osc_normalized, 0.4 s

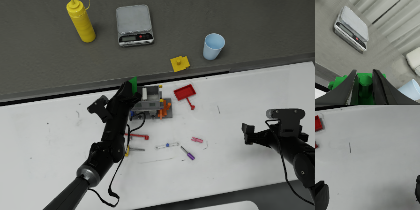R 287 -336 200, 60 -9 -80, -14 -99 0, 98. L 474 57 217, 95 -27 -19, -6 -71 70, 14. Camera 161 1 794, 38 -5 -92, -14 -99 0

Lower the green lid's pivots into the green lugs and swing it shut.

[0.000, 0.000, 0.000, 0.000, 0.000, 0.000, -0.99, 0.000, -0.001, -0.065, 0.000, 0.000, 0.000, 1.00]
